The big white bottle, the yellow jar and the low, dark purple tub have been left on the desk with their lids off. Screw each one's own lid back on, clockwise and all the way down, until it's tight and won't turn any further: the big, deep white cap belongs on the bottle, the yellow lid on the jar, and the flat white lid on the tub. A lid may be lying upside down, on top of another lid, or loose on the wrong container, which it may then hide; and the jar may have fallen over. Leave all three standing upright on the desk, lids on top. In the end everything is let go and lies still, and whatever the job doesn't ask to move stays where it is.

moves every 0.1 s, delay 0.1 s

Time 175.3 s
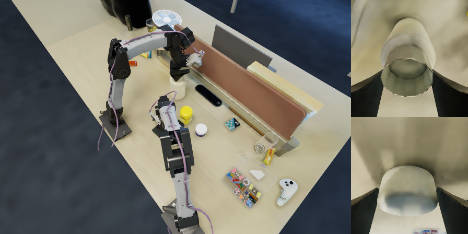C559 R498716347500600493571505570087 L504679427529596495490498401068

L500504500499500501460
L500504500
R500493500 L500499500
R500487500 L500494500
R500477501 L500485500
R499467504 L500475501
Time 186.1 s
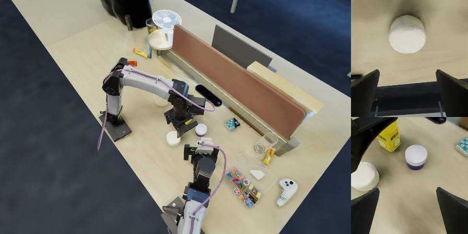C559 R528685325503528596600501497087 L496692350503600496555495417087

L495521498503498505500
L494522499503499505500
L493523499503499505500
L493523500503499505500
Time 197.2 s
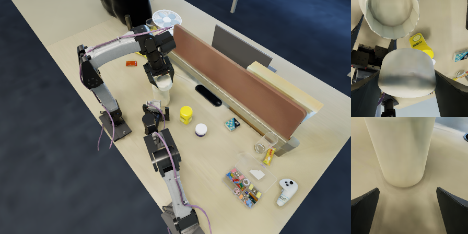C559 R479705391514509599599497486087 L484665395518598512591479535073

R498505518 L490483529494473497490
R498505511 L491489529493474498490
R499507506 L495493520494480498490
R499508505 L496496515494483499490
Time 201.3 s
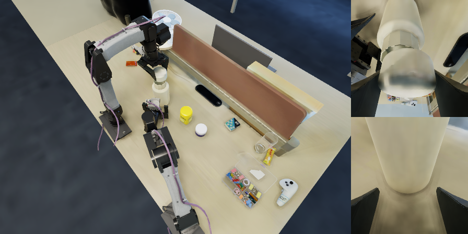C559 R478707397515508599599498486087 L478668410504600504568494573073

R504499518 L499495499499497498490
R501499515 L499495499499497498490
R499499511 L499495499498497498490
R499499509 L499495499498497498490
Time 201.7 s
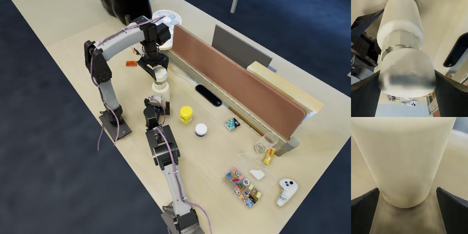C559 R480707403516508598599498484087 L478668410504600504568494573073

R499500508 L500495499499497498490
R501500509 L500495499499497498490
R501500507 L499495499499497498490
R502500507 L499495499499497498490
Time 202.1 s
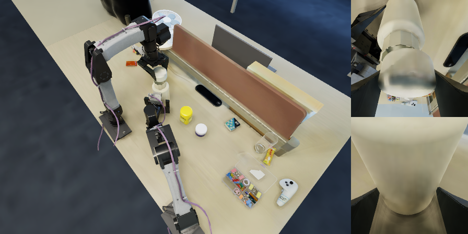C559 R480707406515508599599498485087 L478668410504600504568494573073

R502500507 L499495499499497498490
R502500505 L499495499498497498490
R501500503 L499495499498497498490
L500495500499497498490
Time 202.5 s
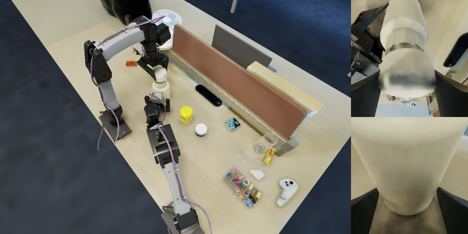C559 R480707408515508599599498485087 L478668410504600504568495573073

L500495500499497498490
L500495500499497498490
L500495500499497498490
L500495500499497498490
L500495500499497498490
L501495500499497497490
L501495500
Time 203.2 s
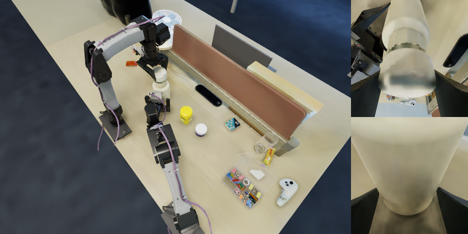C559 R480707408515508599599498485087 L478668410504600503567495574073

L501495500
L501495500
L501496500
L501496500
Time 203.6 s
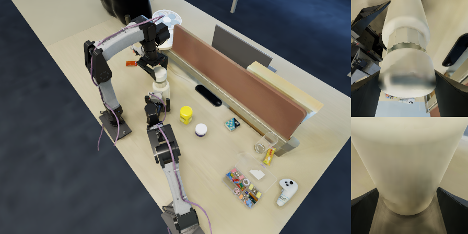C559 R480707408515508599599498485087 L478668410505600502566495575073

L501496500
L501496500
L501496500
L500496500
L500496500
L500496500
L500496500
L500496500
L500496500
L500497500
L500497500
L500497500
R500500500500501500488 L499497500
R500500500500501500488 L500497500
R500500500500501500490 L500497500
R500500500500500500490 L500497500
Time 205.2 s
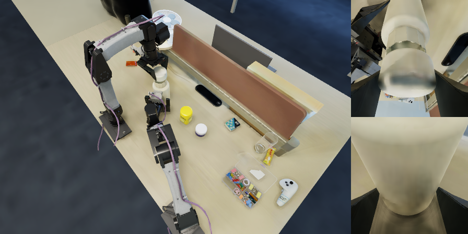C559 R480707408515508599599498485086 L478667410505600502565495575073

R499500500500500500490 L500497500
R499501499 L500497500
R500503499 L499497500
R500503499 L499499499500501501490
R499503499 L499501500499501503490
R500503499 L499505500498501504490
R499503499 L500509501498500505490
R499504499 L501513501498500505490
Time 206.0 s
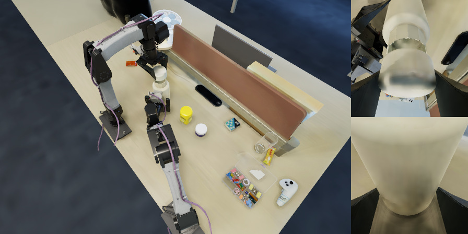C559 R480707408515508599599498485086 L478666410505600502565495575073

R500503499 L501514501498500504490
R499504499 L500512501498501504490
R499503499 L499512500498501504490
R500503499 L499512500498501504490
R500503499 L499512500498501504490
R500503499 L499512500498501504490
R500503499 L499511500498501504490
R500503499 L499511500498501504490
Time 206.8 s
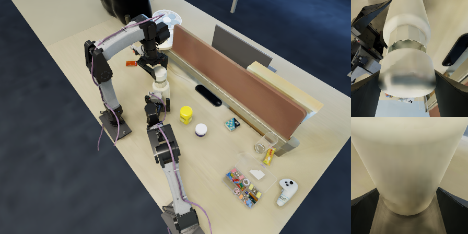C559 R480707408515508599599498485086 L478667410504600501565497576073

R500504499 L498508500499501503490
R500503499 L498507500
R499503499 L498506500
R499503499 L498506500
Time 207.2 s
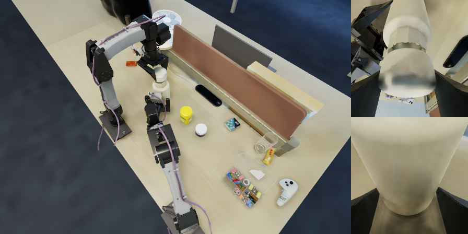C559 R480707408515507599599498485086 L478668410503600500565498576073

R500503499 L498505500
R499503499 L498505500
R499503499 L498505500
R500503499 L498505500
R499503499 L498505500
R499503499 L498505500
R500503499 L499504501
R500503499 L499503501
R499503499 L500502501
